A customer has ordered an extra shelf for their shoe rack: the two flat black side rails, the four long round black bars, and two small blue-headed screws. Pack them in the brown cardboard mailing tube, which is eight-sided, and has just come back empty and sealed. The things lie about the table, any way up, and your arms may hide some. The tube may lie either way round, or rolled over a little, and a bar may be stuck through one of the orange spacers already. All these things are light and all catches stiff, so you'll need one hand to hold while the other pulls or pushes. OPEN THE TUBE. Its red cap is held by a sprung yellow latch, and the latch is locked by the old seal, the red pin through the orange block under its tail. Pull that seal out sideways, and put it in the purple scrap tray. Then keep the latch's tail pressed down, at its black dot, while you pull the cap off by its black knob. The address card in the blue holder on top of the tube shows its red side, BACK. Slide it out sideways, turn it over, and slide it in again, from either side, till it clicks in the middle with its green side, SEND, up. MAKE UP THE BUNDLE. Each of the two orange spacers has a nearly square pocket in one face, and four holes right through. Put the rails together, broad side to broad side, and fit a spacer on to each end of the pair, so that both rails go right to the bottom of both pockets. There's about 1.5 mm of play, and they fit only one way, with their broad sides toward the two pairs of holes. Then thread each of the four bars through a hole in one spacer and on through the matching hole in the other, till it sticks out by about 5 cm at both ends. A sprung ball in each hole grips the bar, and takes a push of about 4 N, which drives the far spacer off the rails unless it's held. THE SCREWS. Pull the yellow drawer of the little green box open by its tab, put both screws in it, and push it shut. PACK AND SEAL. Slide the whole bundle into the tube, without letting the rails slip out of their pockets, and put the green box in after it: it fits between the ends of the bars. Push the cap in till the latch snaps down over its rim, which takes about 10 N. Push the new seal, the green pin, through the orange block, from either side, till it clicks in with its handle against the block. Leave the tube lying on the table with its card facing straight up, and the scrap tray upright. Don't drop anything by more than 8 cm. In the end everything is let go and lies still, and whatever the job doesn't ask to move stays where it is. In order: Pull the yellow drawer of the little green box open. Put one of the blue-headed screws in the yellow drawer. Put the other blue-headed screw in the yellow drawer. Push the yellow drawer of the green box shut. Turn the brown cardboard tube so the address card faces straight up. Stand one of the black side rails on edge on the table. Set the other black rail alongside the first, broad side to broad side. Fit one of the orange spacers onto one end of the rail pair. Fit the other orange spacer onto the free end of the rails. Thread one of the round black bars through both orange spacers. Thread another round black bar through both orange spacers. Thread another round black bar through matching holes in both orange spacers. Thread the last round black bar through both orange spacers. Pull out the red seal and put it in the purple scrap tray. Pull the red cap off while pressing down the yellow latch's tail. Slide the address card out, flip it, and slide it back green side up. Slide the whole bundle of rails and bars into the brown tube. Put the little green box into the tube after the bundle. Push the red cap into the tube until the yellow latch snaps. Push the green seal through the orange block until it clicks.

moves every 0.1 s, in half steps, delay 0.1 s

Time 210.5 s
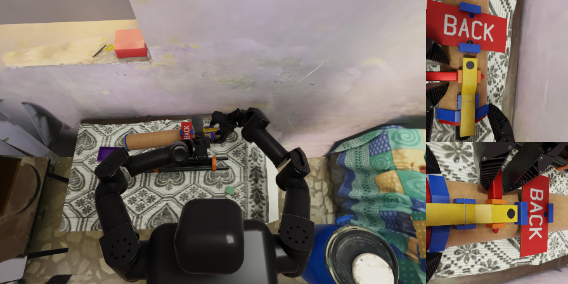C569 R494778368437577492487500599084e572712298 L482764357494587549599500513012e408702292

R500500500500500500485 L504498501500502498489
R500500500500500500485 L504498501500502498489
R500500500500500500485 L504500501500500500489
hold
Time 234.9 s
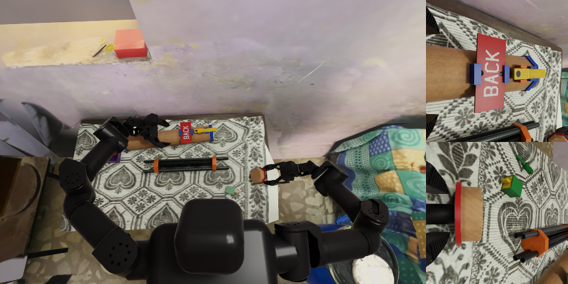C569 R560781312419558494492500600050e625697251 L448770363570570508512500401095e388692280

L530536502
L530536502
L524530501
L516524500
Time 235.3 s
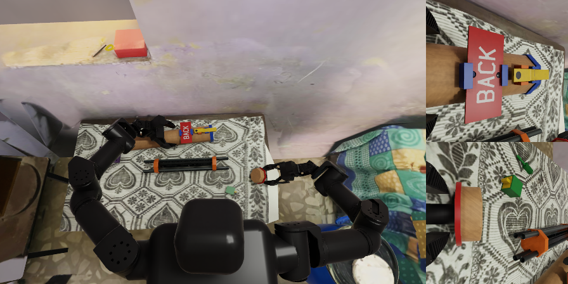C569 R560781312419558494492500600050e625697251 L455776363571570508512500401095e391695283

L506514501500498502467
L500508500500498502467
L500504498500500500471
L498504500500500500483
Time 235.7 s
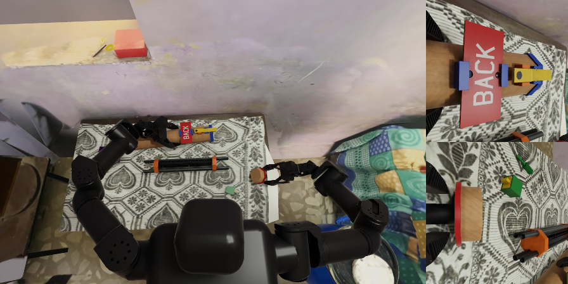C569 R560781313419558494492500600050e625697251 L456777363570570509513500401078e392696283

L498504500500500500485
L498504500500500502485
L498504498500500502485
L498504498
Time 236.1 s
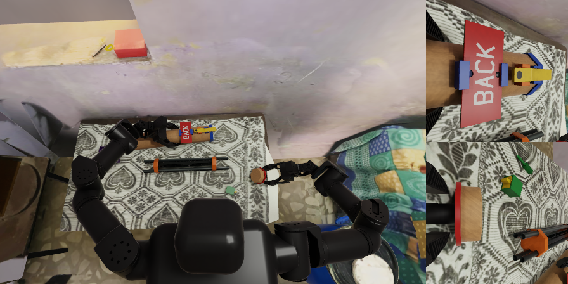C569 R560781313418558494492500600050e625697251 L455777363570570509513500401078e392696283

L498504500
L498504500
L498504500
L498504500
L498504500
L498504500
L498504500
L498504500
L498504500
hold
R522484503 L502488500
R544470504 L508472501
R545444510496508503500 L536466505500496498490
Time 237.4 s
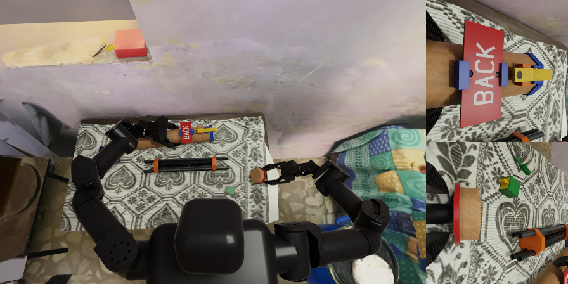C569 R562779313418557494492499600050e626695251 L456777363570571508513499401078e392695284

R529422512491514509500 L565466511502492498490
R500408512484516514500 L595464511503492496490
R478404513481520520500 L614460511503492496490
R468414512481520522500 L619460512501490496490
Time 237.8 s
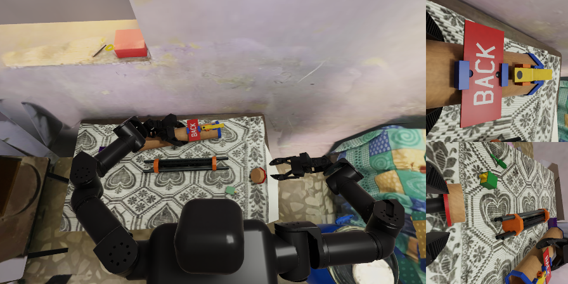C569 R564758318412547501506509599050e629684249 L471772365568572514521500402078e394693286

R470430512481522522500 L619460512501490496490e537510527
R470454512481522522500 L613462513502490498490e541514526
R470472512479522521500 L610464511503492496490
R470490512479522521500 L592470504501494496490
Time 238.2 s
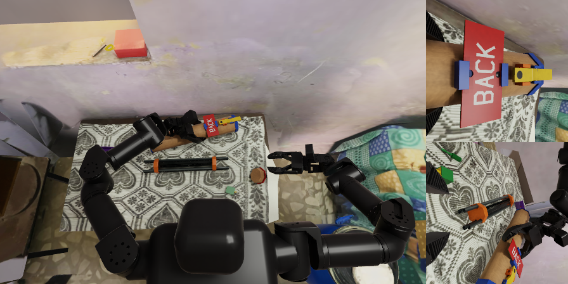C569 R559747322406534510518521596050e630678247 L490767368566572520528500404078e401693291

R472500512479522521500 L574474506501494496490
R470508512479522523500 L552480505
R466508512479522523500 L538482505501498496490
R468508512479522521500 L518488504
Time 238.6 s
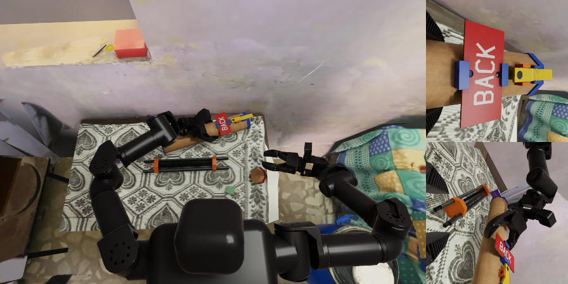C569 R552745327405519525531540586050e629681247 L503764369566572522532500405078e407694295

R468506512479522523500 L510490503
R468508512479522523500 L506492501
R466508512479522523500 L506490501
R468504514481522524500 L506490501
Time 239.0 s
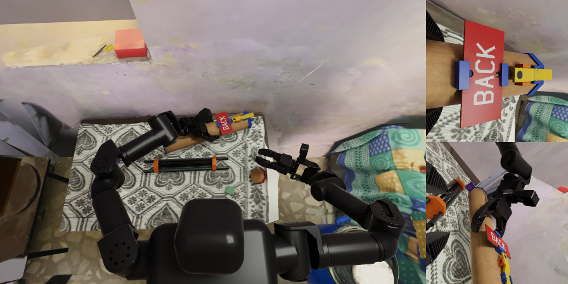C569 R546745332408508540537557574050e629686247 L503764369566572523532500405078e408694295

R466504514481522524500 L506490501
R466506514481522524475 L506490501
R466504512481522524475 L506490501
R468504512479522523481 L504494501
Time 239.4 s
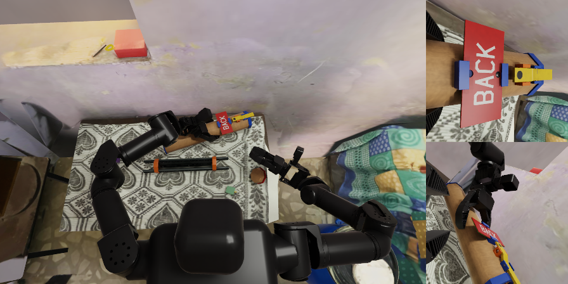C569 R540745336416499555537572559033e627692247 L504764369566571523532500405078e408694295

R468504514479522523493 L504496501
R466504514481522524500e484552484
R466504514480522526500e480556481
R470502514480522526500
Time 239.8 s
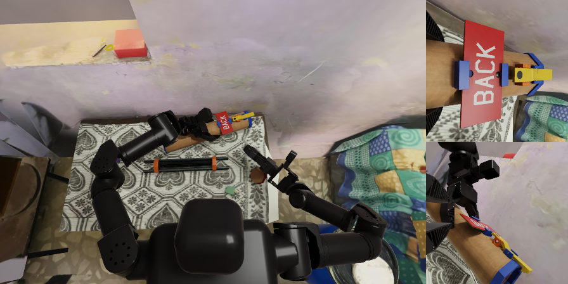C569 R534746340428494569532585541026e624701245 L504763369567571523532500405078e408694295

R470500516483522524500
R468500516483524524500
R466502516481524524500
R466506514480522526500
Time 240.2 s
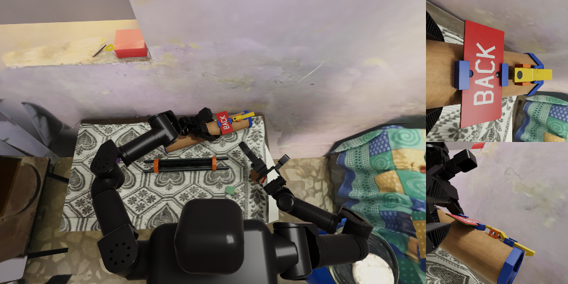C569 R529745345443493582524594524026e618713243 L504763369567571523532500405078e408694295

R468508516480522526500
R468510516481522524500
R466510514481522524500
R470508512485518520500
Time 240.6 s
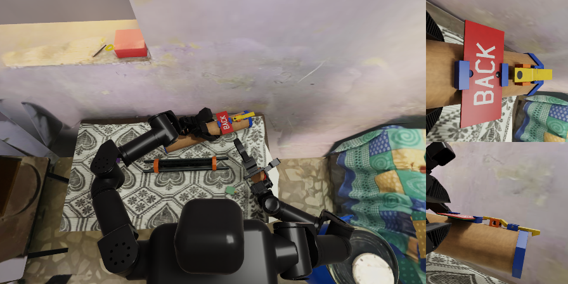C569 R523747350458497591510599508026e609725242 L504763369567571523532500405078e408694295

R474506511487516518500
R483504508490512513500e459534490
R485504504493506507500
R496506501
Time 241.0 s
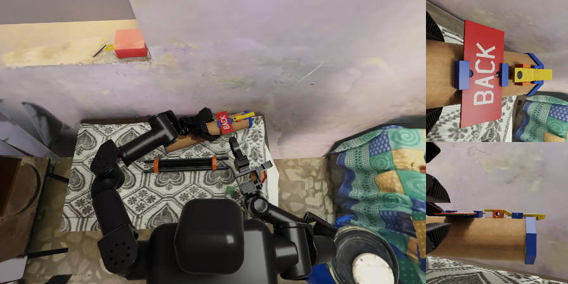C569 R519748351466500594500600500026e600733241 L504763369567571523532500405078e408694295

hold
hold
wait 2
R494500517
R487500537502502500500
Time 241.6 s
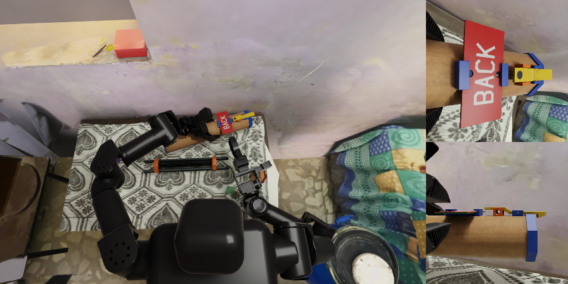C569 R519749352467501594501600499026e598734242 L504763369567571523532500405078e408694295

R481496548
R479498550
R484498542
R488496533
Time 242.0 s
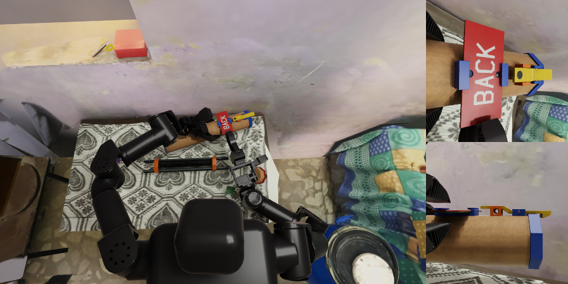C569 R515748362468499595500600501026e594737246 L504763369567571523532500405078e408694295

R494498517e485508504
R497498506e490506497
hold
hold
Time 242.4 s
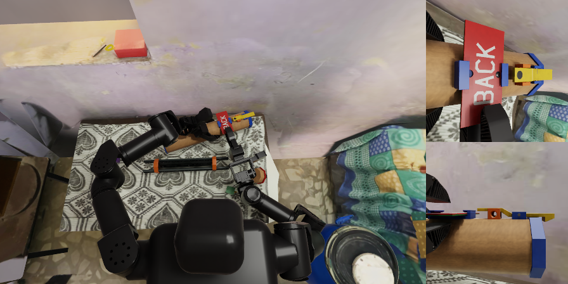C569 R515748364468499595500600501026e591738248 L504763369567571523532500405078e408694295

R498502498500500500474
R498502498500500500474
R498500500500500500483
hold
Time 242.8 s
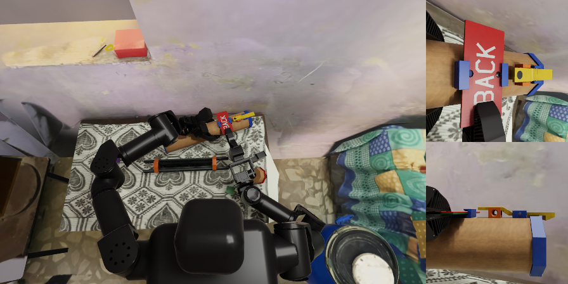C569 R515748364468499595500600501003e591738247 L504763369567571523532500405078e408694295

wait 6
R500500498
R503500496
R504500488
R506500483
R507502479
R507502479
